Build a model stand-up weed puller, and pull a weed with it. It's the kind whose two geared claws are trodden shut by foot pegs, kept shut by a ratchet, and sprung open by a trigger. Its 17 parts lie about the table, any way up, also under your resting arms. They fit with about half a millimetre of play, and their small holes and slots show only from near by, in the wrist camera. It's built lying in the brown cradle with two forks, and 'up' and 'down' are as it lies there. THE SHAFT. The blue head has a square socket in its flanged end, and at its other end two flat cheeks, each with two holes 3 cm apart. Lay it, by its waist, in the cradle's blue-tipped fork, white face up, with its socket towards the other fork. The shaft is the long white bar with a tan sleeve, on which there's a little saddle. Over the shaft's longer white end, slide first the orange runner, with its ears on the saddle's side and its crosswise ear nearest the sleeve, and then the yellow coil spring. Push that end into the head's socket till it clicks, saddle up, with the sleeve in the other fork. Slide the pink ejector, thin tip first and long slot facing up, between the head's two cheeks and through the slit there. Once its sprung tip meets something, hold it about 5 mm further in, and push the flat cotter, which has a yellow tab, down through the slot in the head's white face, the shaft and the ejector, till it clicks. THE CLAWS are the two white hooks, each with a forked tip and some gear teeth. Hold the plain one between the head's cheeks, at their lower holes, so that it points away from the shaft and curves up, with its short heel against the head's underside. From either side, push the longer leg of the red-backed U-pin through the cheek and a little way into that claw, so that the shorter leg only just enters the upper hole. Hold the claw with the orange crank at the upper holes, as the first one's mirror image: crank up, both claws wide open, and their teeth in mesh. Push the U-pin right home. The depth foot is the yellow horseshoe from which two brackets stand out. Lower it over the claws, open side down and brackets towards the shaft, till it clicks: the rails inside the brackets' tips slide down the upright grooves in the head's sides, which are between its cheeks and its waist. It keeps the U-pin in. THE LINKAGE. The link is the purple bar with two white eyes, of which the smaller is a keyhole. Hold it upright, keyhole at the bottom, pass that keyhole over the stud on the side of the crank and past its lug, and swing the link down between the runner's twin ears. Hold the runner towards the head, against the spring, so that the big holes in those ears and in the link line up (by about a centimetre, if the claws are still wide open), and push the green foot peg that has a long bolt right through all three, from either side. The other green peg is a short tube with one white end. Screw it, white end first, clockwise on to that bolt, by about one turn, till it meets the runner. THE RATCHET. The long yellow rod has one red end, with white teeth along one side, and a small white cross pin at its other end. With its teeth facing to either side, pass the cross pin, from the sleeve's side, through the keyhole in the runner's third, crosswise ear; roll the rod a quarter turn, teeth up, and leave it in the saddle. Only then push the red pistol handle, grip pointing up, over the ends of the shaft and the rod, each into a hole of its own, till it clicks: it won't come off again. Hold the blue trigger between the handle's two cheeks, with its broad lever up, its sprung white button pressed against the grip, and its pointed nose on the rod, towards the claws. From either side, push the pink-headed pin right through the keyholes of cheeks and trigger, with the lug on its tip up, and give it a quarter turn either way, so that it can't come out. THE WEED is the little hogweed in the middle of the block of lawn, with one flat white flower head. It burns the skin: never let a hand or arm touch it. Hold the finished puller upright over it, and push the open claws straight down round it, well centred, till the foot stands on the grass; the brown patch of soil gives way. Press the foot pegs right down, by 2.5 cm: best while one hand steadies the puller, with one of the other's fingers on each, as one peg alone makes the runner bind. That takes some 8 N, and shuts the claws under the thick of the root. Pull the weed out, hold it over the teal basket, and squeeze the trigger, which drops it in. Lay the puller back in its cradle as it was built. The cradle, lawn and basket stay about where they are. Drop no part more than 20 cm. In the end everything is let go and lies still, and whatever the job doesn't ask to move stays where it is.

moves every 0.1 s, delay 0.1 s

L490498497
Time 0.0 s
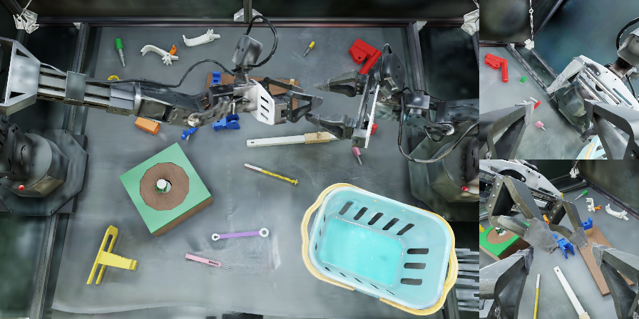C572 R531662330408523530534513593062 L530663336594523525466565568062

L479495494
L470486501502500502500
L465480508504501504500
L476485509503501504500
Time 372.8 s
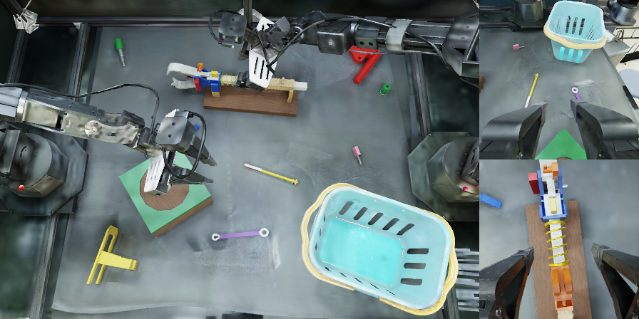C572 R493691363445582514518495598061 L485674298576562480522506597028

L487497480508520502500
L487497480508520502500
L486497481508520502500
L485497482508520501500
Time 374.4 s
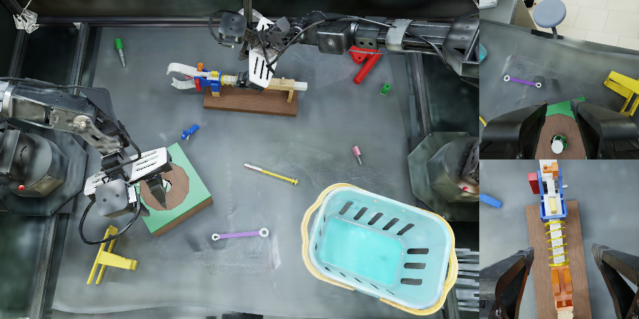C572 R493691363445582514518495598061 L457681279529583453594483529028

L465526499504519511500
L464525500503519511500
L463523501502520511500
L462521502501520512500
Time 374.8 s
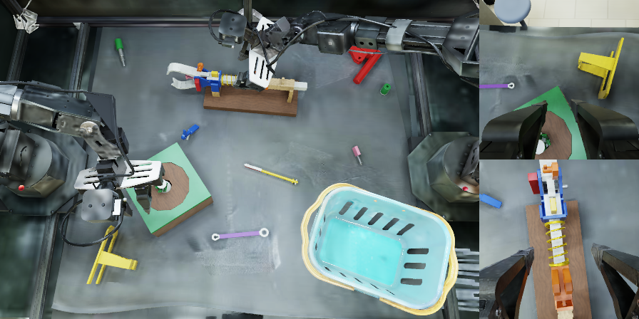C572 R493691363445582514518495598061 L447688279510588454600491504028

L463519502500518512500
L467517502499515511500
L472514502499512509500
L479514498499507507500
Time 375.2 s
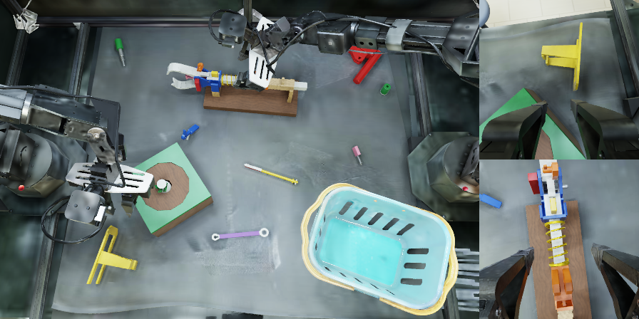C572 R493691363445582514518495598061 L436694280491589455598500481028

L485515496499502505500
L489514494499501504500
L491512493499501503500
L491511493499501503500
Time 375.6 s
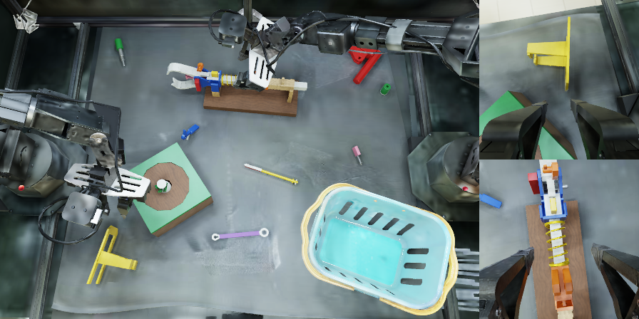C572 R493691363445582514518495598061 L433697280487589456597503477028

L491511493499501503500
L491510493499501504500
L491510494499501504500
L492508495499501503500
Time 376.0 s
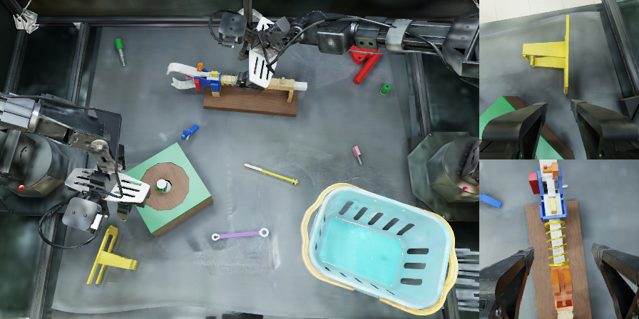C572 R493691363445582514518495598061 L432700278486589456597504476028

L493505496498500503500
L493503497498500503500
L494503498499500503500
L494503498499500503500
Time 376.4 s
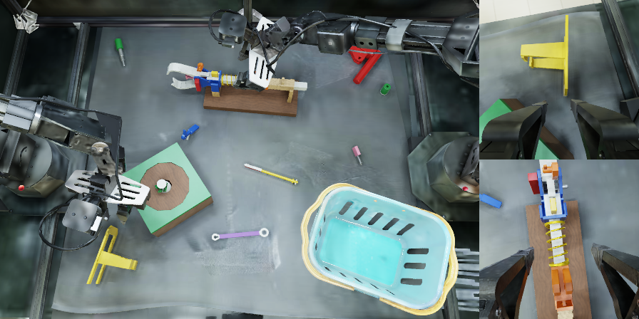C572 R493691363445582514518495598061 L431701278486589456597503475028

L494503498499500503500
L494503498499500503500
L494503498499500503500
L494503498499500503500
L494503498499500503500
L494503498499500503500
L494502498
L494502498
L494502498
L495502498
L495502498
L495502499
L495502499
L496501499
L496501499
L496502499
L496502499
L496502499
L496502499
L496501499
L496501499
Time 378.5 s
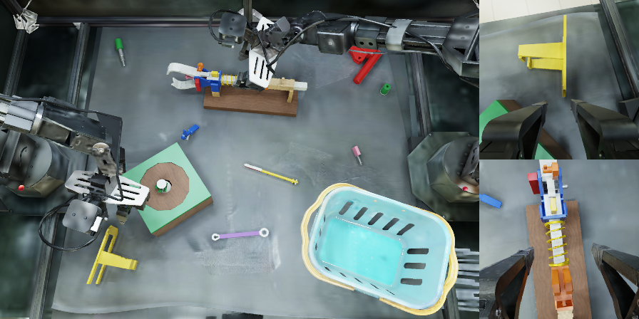C572 R493691363445582514518495598061 L430701277484588456597505475028

L497501499
L498501499
L498501499
L495508496
L494513494
L494513494
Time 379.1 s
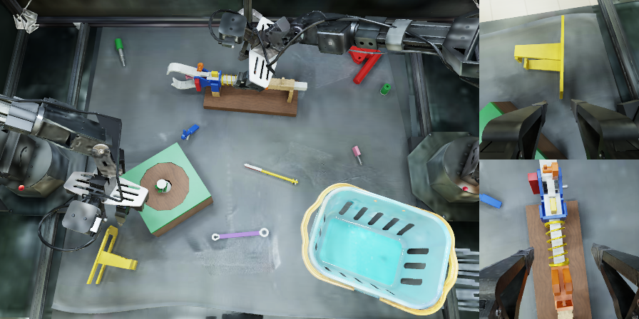C572 R493691363445582514518495598061 L429703277483588455597506476028

L495511494
L496510494
L497509495
L499506497
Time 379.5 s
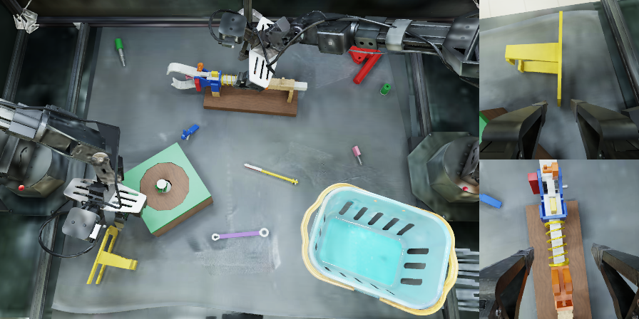C572 R493691363445582514518495598061 L428707275483588455597506476028

L499505497
L498506497
L498507495
L497507496
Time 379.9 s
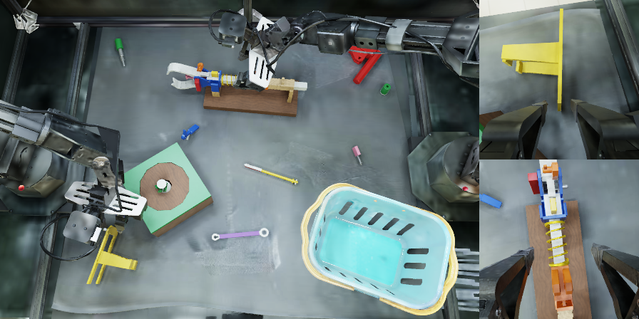C572 R493691363445582514518495598061 L427709274483588455597506476028

L498505497500500501472
L498502499500500501472
L499501499500500500485
hold
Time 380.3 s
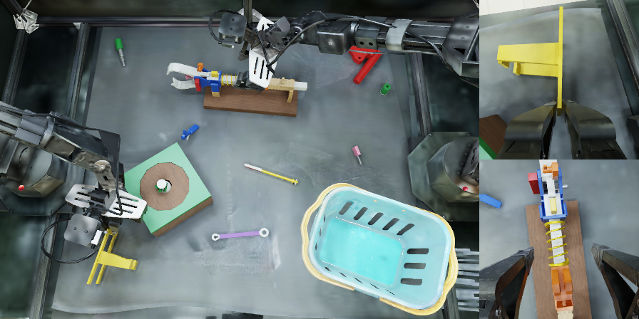C572 R493691363445582514518495598061 L427710273483588455597506476003

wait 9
L500484499
L500469499
L503453500
L507445502502501498498
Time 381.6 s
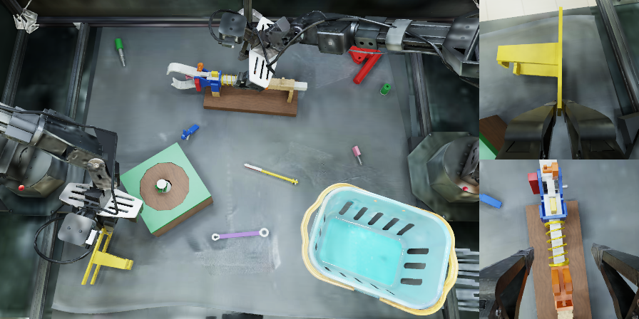C572 R493691363445582514518495598061 L426705273482588455597508476003

L514449517509502496498
L520457532515503493498
L523470539517502493498
L523480542518500493498
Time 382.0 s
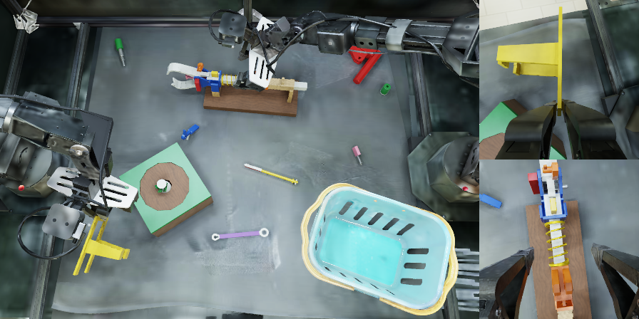C572 R493691363445582514518495598061 L429690279483593467596508472003

L520486535515499494498
L520485535514499494498
L520484538515498494498
L519484536514498494498
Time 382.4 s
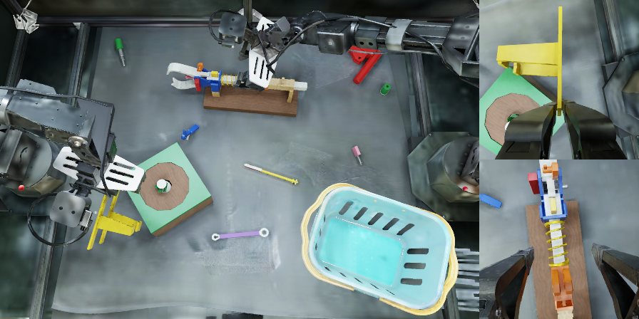C572 R493691363445582514518495598061 L434687291488598485596508472003

L519483537514497494498
L519480538515496494498
L517481537514496494498
L517480538515496494498
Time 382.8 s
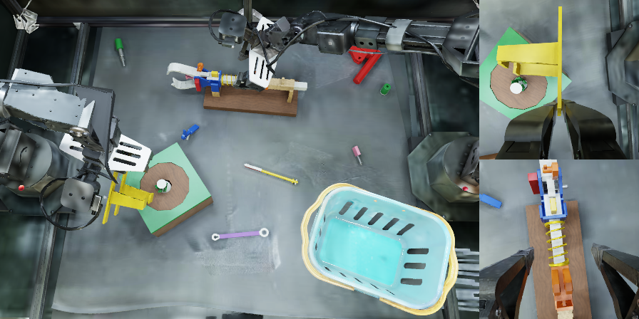C572 R493691363445582514518495598061 L438684303493600502596508474003

L517480540516495494498
L516481536514495494498
L515482538515495495498
L515481541516494495498
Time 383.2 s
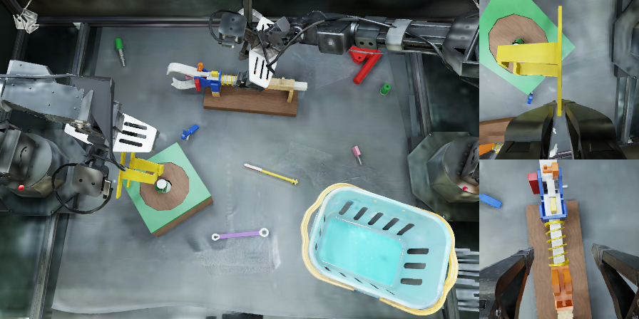C572 R493691363445582514518495598061 L443679314497598519597507478003

L514483537515495495498
L514483538515495495498
L515483541517495494498
L513484536515495494498
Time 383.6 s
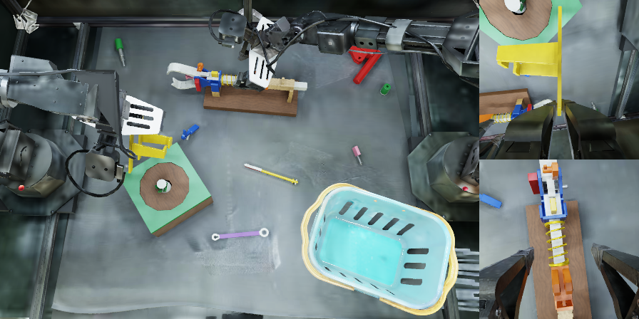C572 R493691363445582514518495598061 L446676326499593536598508483003

L514484538515495494498
L516483541517495495498
L514484536515496495498
L514483537516497495498
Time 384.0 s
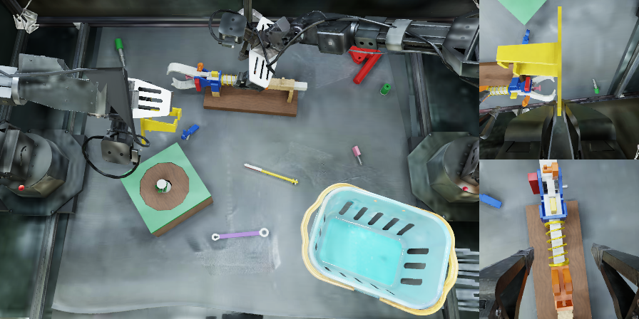C572 R493691363445582514518495598061 L450674338501585552599507487003

L515481540518497494498
L513482535515497495498
L514479535516498495498
L516476538518499494498
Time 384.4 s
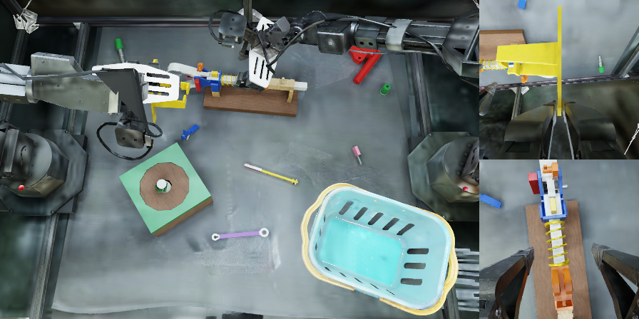C572 R493691363445582514518495598061 L454671349503575566599506490003

L514478533515499495498
L512478530514500495498
L512478528514500495498
L512479526513500495498
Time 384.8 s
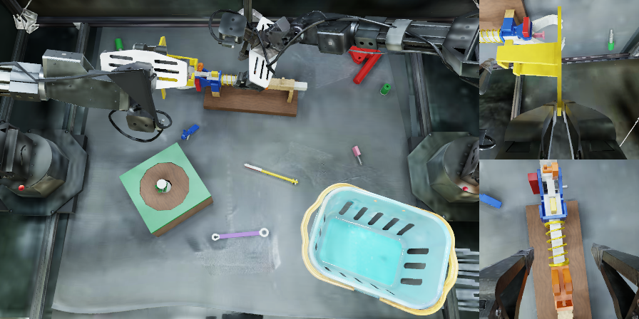C572 R493691363445582514518495598061 L458667358506563577599504489003

L510481523512500496498
L507483518508499496498
L505491513506499496498
L504496510504499497498
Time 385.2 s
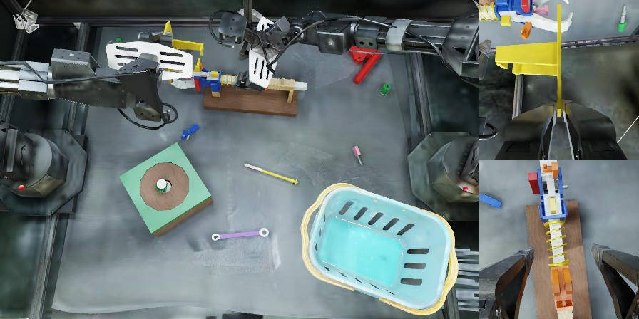C572 R493691363445582514518495598061 L460664364508555583599504488003

L503499509504499497498
L501501509504499498498
L500502509504499498498
L500502508503499498498
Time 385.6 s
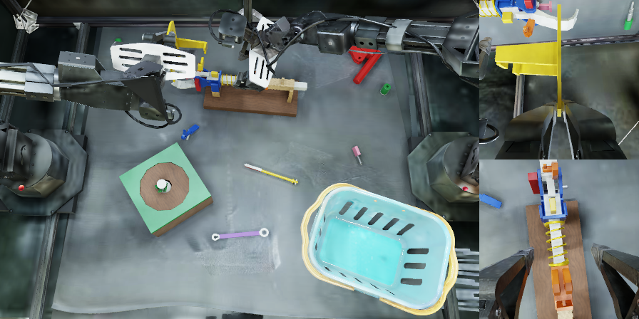C572 R493691363445582514518495598061 L462666365509552585599503488003

L500501508503499498498
L499498507502499499498
L499496507
L499495507
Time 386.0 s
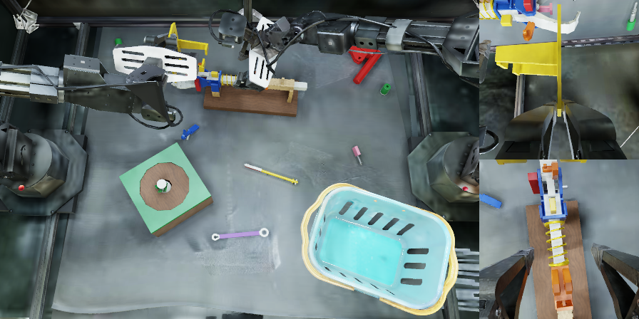C572 R493691363445582514518495598061 L462668366509551585599503488003

L499494506502498498498
L499495506502498498498
L499495506
L500494506
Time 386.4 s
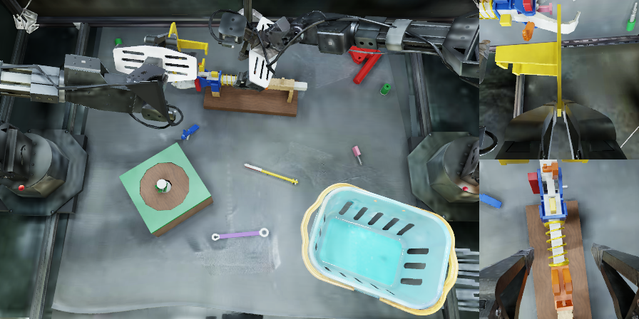C572 R493691363445582514518495598061 L462668366509551585599502488003

L499494505
L499494505
L500493506
L500493506
L499494505
L499494505
L499494505
L500493506
L500493506
L499494505
L499495504
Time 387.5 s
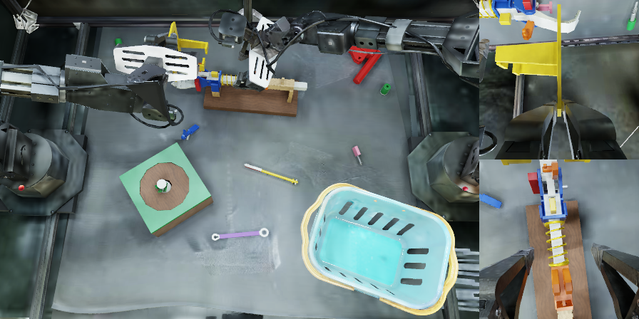C572 R493691363445582514518495598061 L462668366509551586599502488003

L499495504
L499495504
L499495504
L499495504
L499495504
L500495503
L500496502
L501496501
L501497501
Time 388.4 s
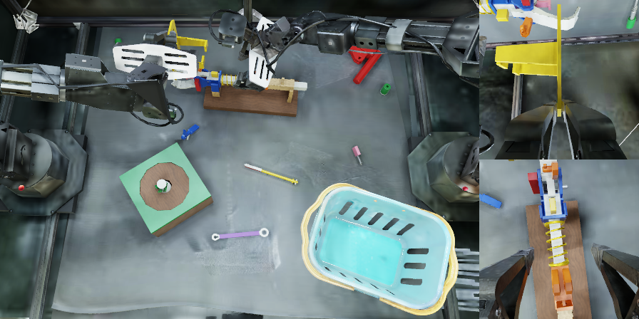C572 R493691363445582514518495598061 L462668367508550586599502489003

L500504498502500499498
L499511496504500498498
L498519493504501500498
L500522491504502501498
L501522493503502501498
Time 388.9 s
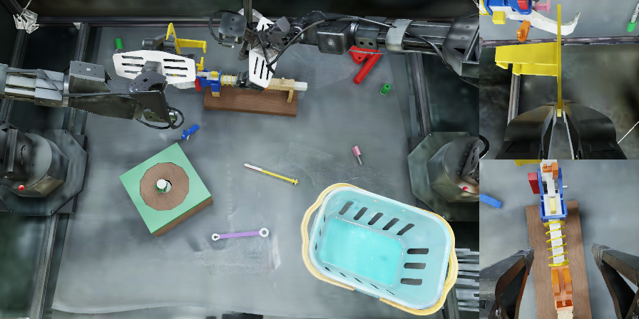C572 R493691363445582514518495598061 L460671367508547588600500491003

L502520495
L502516497
L501510497
L501509497
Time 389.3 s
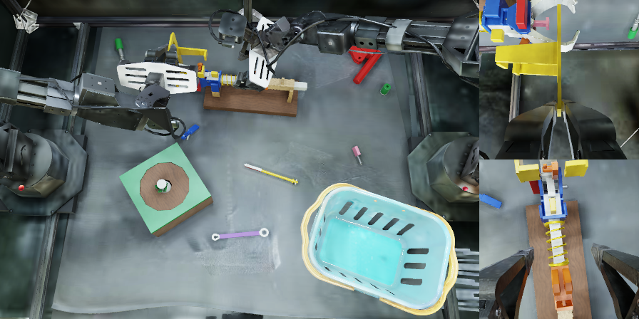C572 R493691363445582514518495598061 L460677366508545589600500491003

L501510497
L501511497
L501511497
L501511497
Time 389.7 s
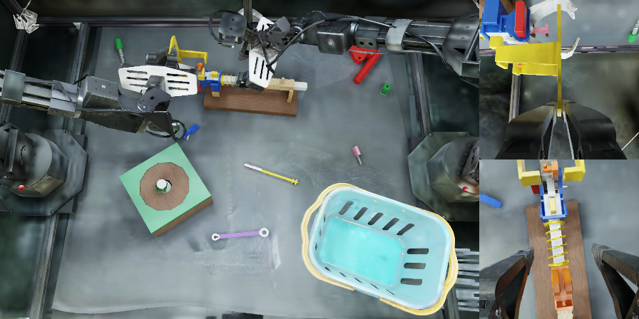C572 R493691363445582514518495598061 L460680366508545589600500491003

L501509497
L501506497
L501503497
L501502497
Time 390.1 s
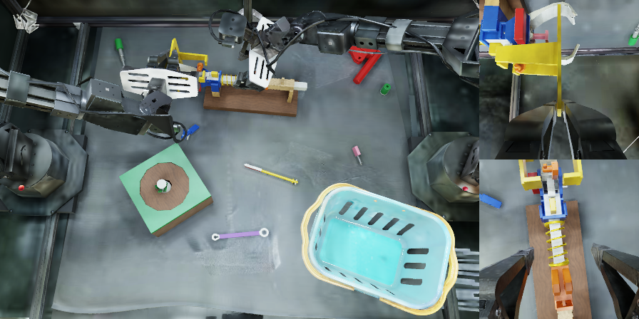C572 R493691363445582514518495598061 L460682366508545589600500491003

L501502497
L501502497
L501502497
L501502498
L500502499
L500502499
L500501500
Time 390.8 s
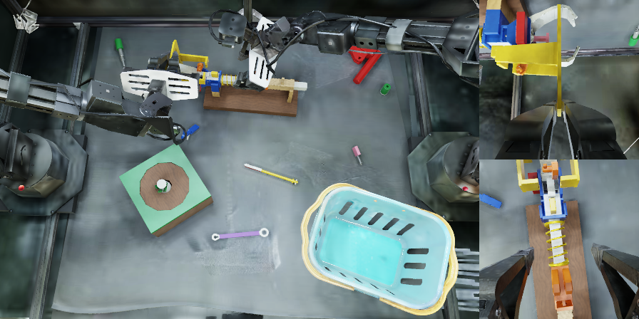C572 R493691363445582514518495598061 L460682365509545589599501490003

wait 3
L501502500
L502504500
L502506500
L502506501
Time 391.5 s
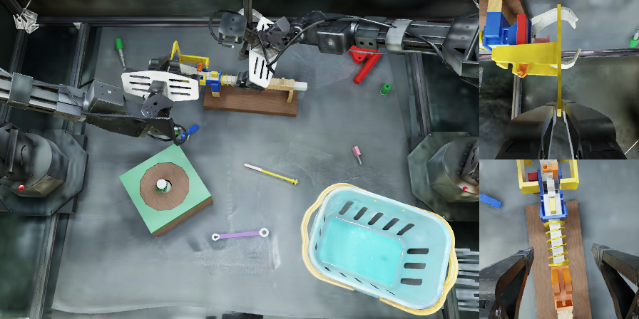C572 R493691363445582514518495598061 L461683365509545589599501490003

L502505501
L501505501
L500503501
hold
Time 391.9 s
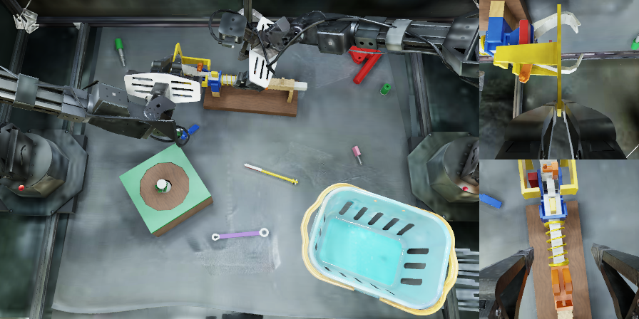C572 R493691363445582514518495598061 L462685365509545589599501489003

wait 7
L499501501
L500502502
hold
hold
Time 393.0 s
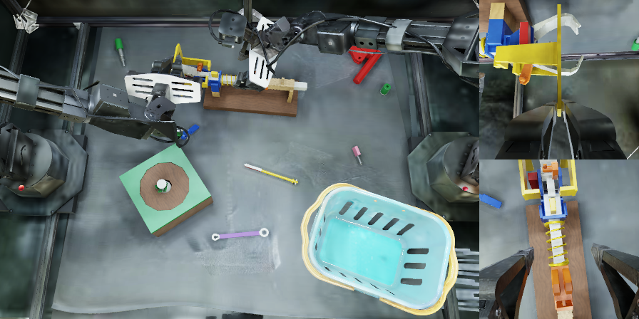C572 R493691363445582514518495598061 L462685365509545589599501489003

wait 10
L501501500
L501502500
L501503500
L501504499
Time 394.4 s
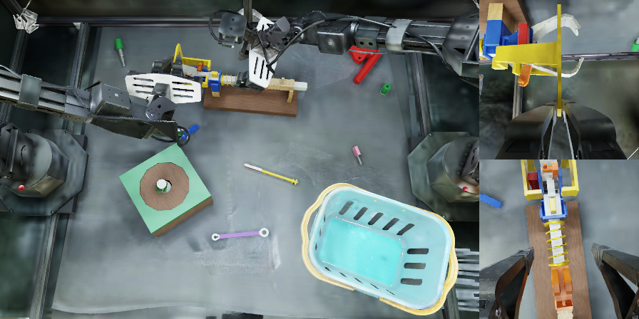C572 R493691363445582514518495598061 L462686366509545589599501489003

L501505499
L500507499
L500508500
L500500500500500500498
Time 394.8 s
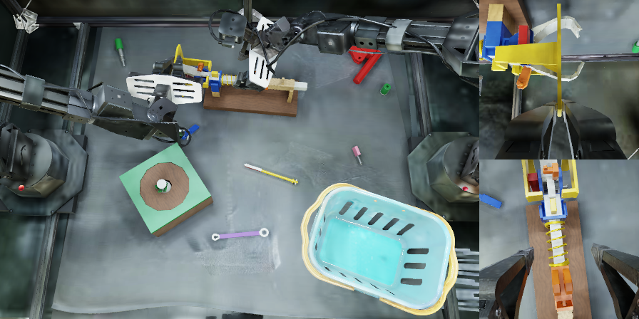C572 R493691363445582514518495598061 L462687366509544589600500490003

L500500500
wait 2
L500502499
L500504499
L500506499
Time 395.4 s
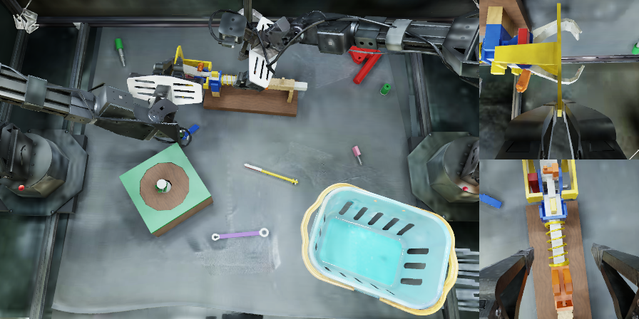C572 R493691363445582514518495598061 L462688366508544589600500490003

L500508499
L499508499
L498509498498500501498
L497509497498500502498
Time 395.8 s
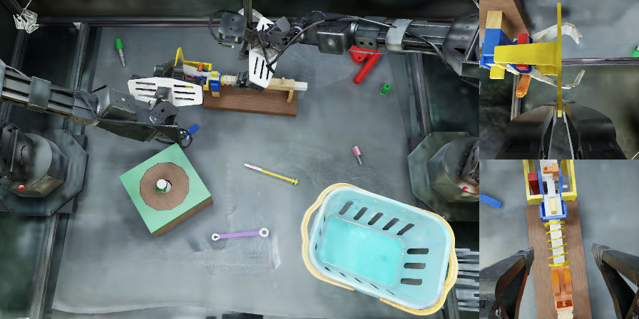C572 R493691363445582514518495598061 L462690366508544589600500491003

L496509496497499503498
L495509496497499503498
L494510495496499503498
L494511495496499503498
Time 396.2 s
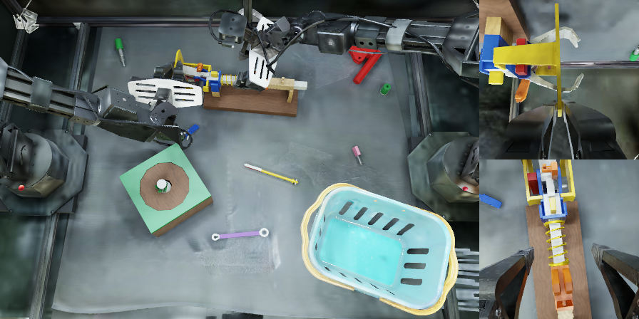C572 R493691363445582514518495598061 L461691366507546588600500492003

L494512494496499504498
L494511496496499504498
L495509496497500503498
L500500500500500500498
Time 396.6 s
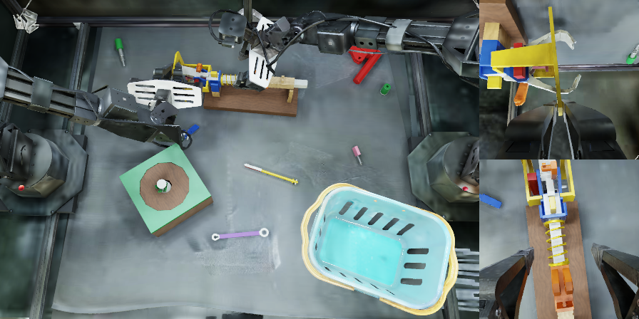C572 R493691363445582514518495598061 L460693365506548588600501493003

L500500500
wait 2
L500501500499500502498
L500500500499500503498
L501499500499500504498
L501498500500501504498
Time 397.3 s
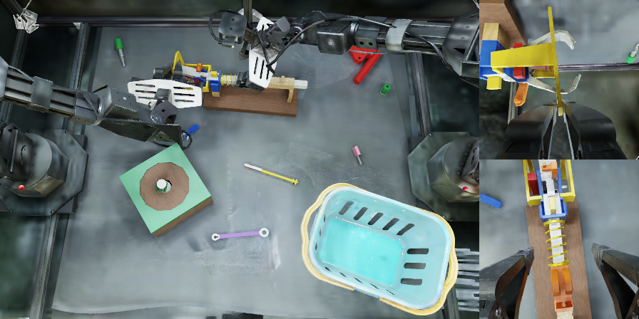C572 R493691363445582514518495598061 L460692365505548587600503492003

L502497501500501504498
L502498501499500505498
L502498500499500503498
hold
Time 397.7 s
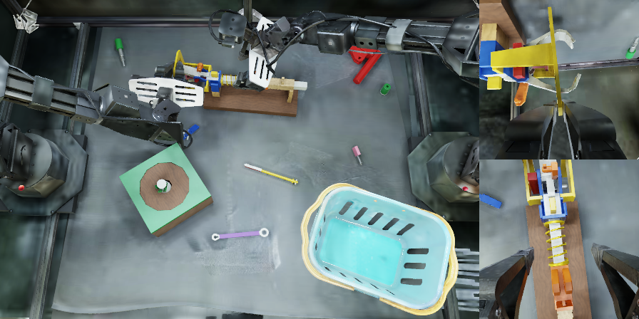C572 R493691363445582514518495598061 L461692365504548587599507491003

L500500500500500501514
L500499500500500501509
L500499500500500501505
L501500500
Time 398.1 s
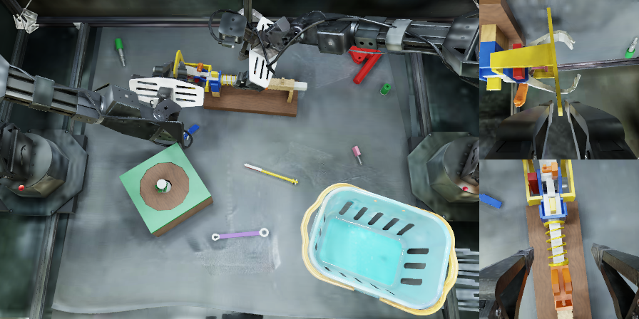C572 R493691363445582514518495598061 L461692365504549587599508491013

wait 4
L500486496
L500472492
L504463487498497494500
L509462482497496489500
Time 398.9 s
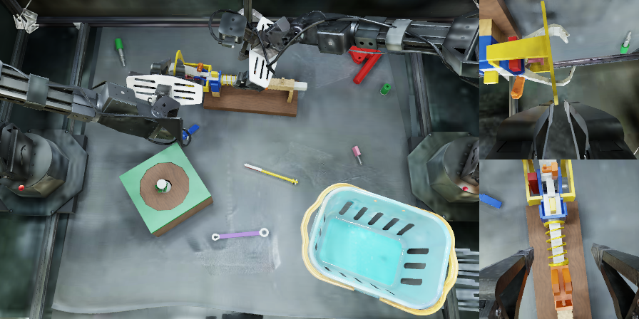C572 R493691363445582514518495598061 L460687365502549587599510493012

L512476482495493484500
L514487483494492482500
R503497500501499506500 L515495484493491481500
R506494499502498511500 L516497484492491481500
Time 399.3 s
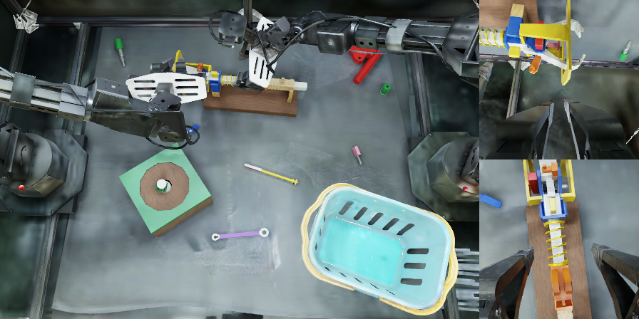C572 R493692363444582514517495598061 L464680359502554584600493502012

R509491501501499514500 L516498483492490481500
R509487502500500514500 L517499483492490481500
R508490502499501512500 L517499482492491483500
R507492501499501509500 L516499484493492485500
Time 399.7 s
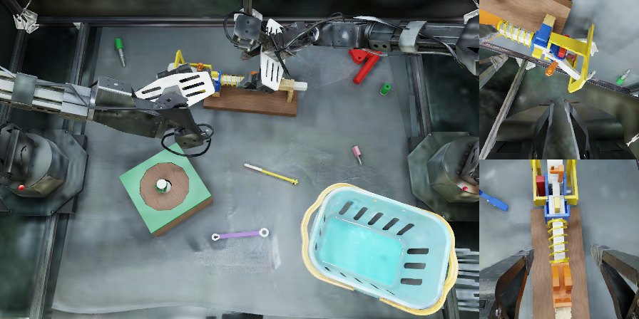C572 R495690362433573513512494599061 L469679354504561579595472517012

R506493500499502507500 L514499486494494487500
R505495500499502506500 L511498488495495490500
R505496500499501505500 L511498489496496491500
R505497500499501504500 L510498490496496492500
